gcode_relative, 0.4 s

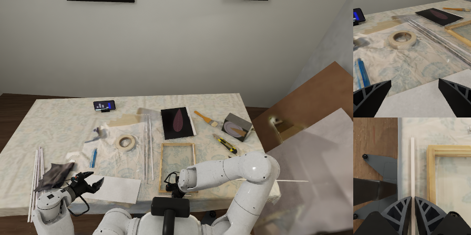R 224 4 17, -3 34 -94, 100 9 0, 4. L 260 422 124, 77 -29 -57, -36 -93 0, 80. Camera -88 -28 1056, 65 4 -76, 7 -100 0

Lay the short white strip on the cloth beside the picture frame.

T1 G91 G1 X0.0 Y-0.5 Z-2.9 A0.0 B0.0 C0.0 S0.0
